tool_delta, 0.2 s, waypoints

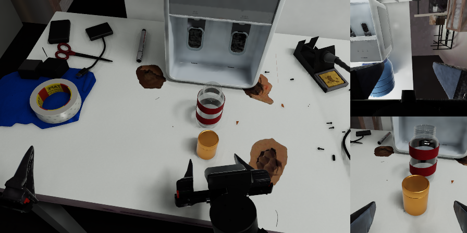R 76 532 260, -12 31 94, 99 1 12, 87. L -269 411 228, 21 0 98, -97 -6 21, 88. Camera 611, 0 82 57, 100 0 0

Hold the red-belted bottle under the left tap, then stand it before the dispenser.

R492503500499498499501 L500500500
